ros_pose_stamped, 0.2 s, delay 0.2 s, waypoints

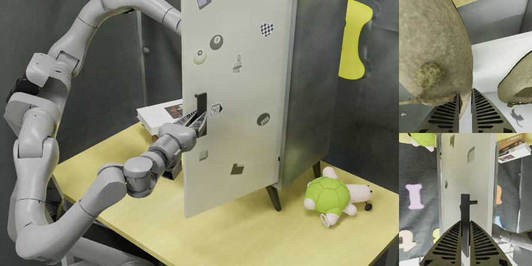R 466 -167 522, 46 89 1, -89 46 -1, 16. L 693 192 408, 61 37 -70, -53 85 -1, 25. Camera 441 -1708 1419, 1 85 -53, 100 -2 0
right_pose: {position: {x: 0.4658, y: -0.1671, z: 0.5221}, orientation: {x: -0.369, y: 0.601, z: 0.367, w: 0.607}}
right_gripper: {position: 0.0162}
left_pose: {position: {x: 0.6929, y: 0.1921, z: 0.4080}, orientation: {x: -0.255, y: 0.887, z: 0.103, w: 0.371}}
left_gripper: {position: 0.0250}

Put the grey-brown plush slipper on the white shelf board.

right_pose: {position: {x: 0.4683, y: -0.1683, z: 0.5193}, orientation: {x: -0.369, y: 0.605, z: 0.366, w: 0.604}}
right_gripper: {position: 0.0108}
left_pose: {position: {x: 0.7185, y: 0.2160, z: 0.4065}, orientation: {x: -0.266, y: 0.884, z: 0.109, w: 0.369}}
left_gripper: {position: 0.0000}
